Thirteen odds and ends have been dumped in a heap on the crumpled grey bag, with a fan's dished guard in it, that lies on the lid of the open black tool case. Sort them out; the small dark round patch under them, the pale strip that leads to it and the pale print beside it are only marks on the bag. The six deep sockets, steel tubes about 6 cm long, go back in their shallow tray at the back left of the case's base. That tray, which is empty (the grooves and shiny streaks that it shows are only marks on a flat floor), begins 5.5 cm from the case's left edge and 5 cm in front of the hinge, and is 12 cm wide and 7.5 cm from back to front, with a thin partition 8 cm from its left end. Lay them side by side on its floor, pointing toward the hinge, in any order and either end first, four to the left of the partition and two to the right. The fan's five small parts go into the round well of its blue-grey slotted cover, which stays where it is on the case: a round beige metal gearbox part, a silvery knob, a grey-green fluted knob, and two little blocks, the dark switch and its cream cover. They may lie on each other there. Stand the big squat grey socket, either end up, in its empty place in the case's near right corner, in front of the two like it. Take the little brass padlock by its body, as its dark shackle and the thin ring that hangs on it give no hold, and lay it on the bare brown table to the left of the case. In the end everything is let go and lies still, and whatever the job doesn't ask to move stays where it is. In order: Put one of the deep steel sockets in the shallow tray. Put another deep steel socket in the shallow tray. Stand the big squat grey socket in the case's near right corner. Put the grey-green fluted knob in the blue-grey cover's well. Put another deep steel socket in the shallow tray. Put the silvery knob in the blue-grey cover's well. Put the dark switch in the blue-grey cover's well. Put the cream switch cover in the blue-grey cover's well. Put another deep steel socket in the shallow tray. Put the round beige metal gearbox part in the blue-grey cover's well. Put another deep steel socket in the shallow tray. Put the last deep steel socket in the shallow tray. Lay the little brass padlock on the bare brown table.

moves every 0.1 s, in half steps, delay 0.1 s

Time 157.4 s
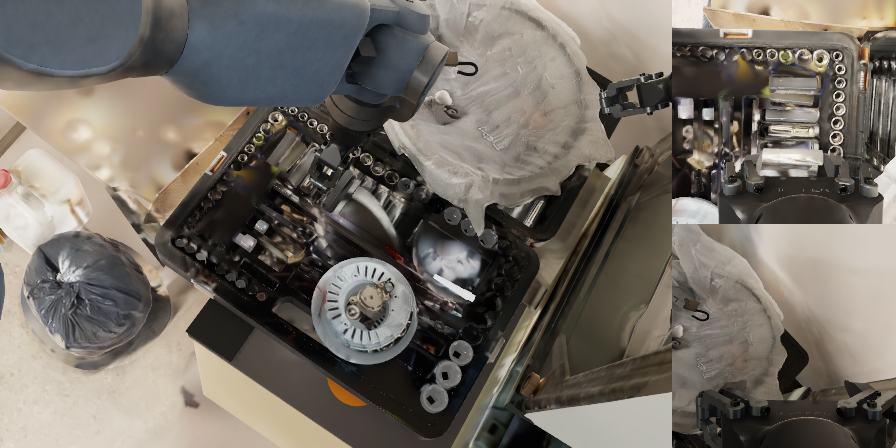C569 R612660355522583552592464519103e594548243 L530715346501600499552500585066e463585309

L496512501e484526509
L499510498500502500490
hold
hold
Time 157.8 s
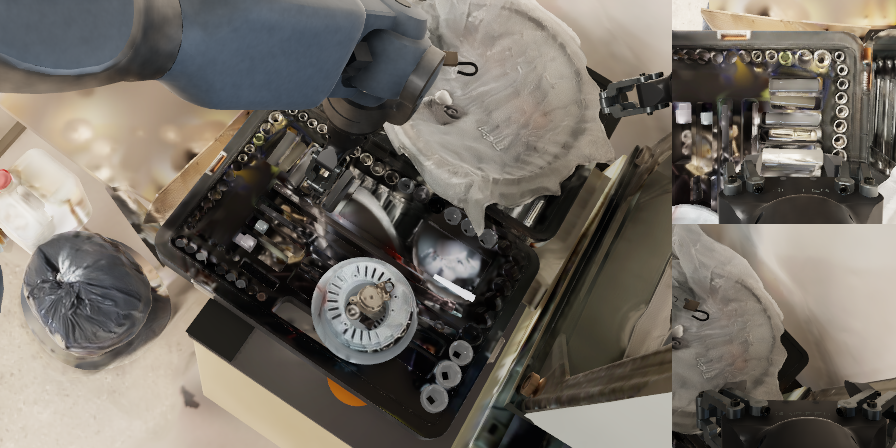C569 R612660355522583552592464519103e594548243 L529717345500600499553501585066e462588310

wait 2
L503506501
L502514499
L501516497
L499512498e491522506
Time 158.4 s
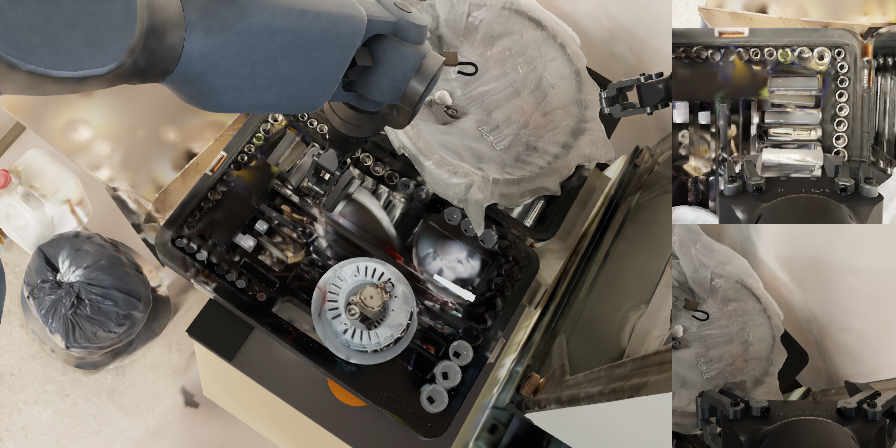C569 R612660355522583552592464519103e594548243 L530718345500600499554501584066e462589310

L500508500e488522507
L500508496
L499504498497498499514
hold
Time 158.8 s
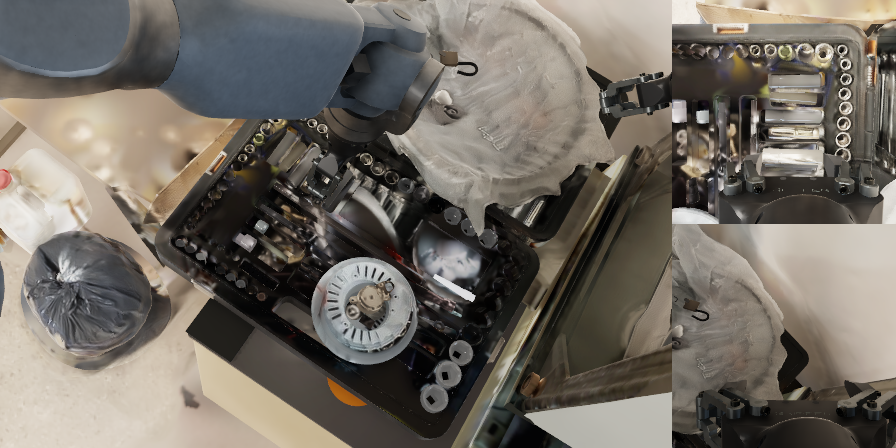C569 R612660355522583552592464519103e594548243 L530720345500600499554500584066e461591311

L499498503
L499498498498500501493
L499492498500500500491
L500486500500500500493e486504501
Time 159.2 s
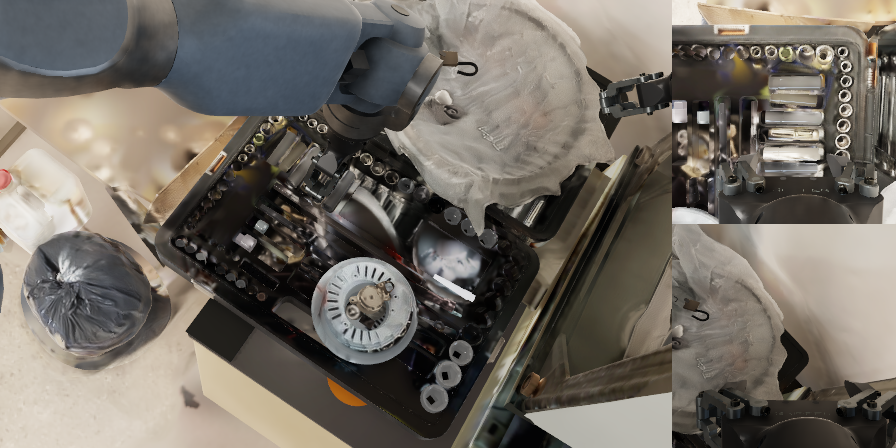C569 R612660355522583552592464519103e594548243 L530719345500600499553501585073e460591311

L500470500e483494500
L499464498
L500454500505496496500
L501452502510490494500
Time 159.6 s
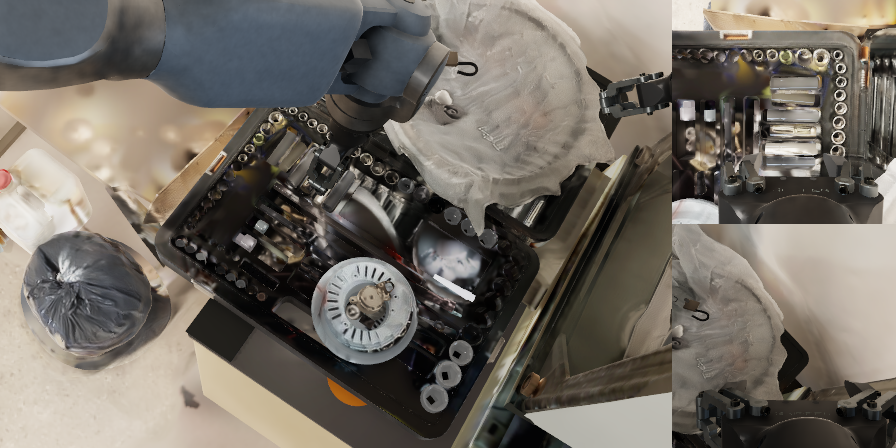C569 R612660355522583552592464519103e594548243 L530712346501600500552499585069e456588311

L509450505514482492500
L518448508515474490500
L523454514513470488491
L524460516512468491491e508466488
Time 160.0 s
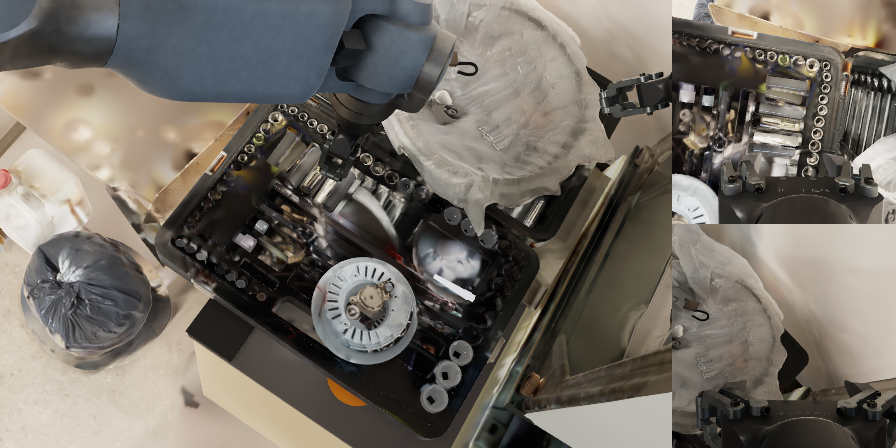C569 R612660355522583552592464519103e594548243 L532702349506599511538488592068e452583309

L526464517512468491488e542430475
L521462526514470492493
L517466532514468492491
L517474526512468491494e545448471
